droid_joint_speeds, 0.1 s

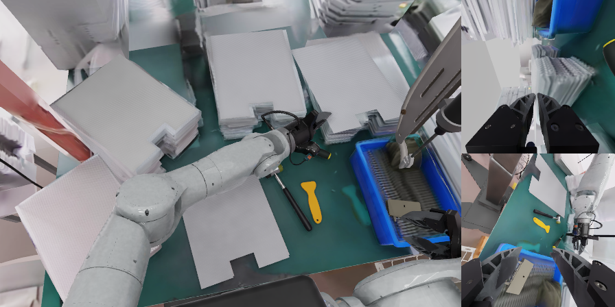R joints -107 49 1 -121 -32 -20 -68, 110 -413 162, 51 46 -73, 73 23 65, 57. L joints 29 -101 16 -49 19 0 16, 455 -363 115, 37 -92 -14, -5 14 -99, 4. Camera 97 0 790, 40 -9 -91, -21 -98 0

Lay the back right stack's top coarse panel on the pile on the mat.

[0.00, 0.00, 0.00, 0.00, 0.00, 0.00, 0.00, 0.26, -0.01, 0.07, -0.06, -0.10, 0.00, -0.01, 0.14, 1.00]
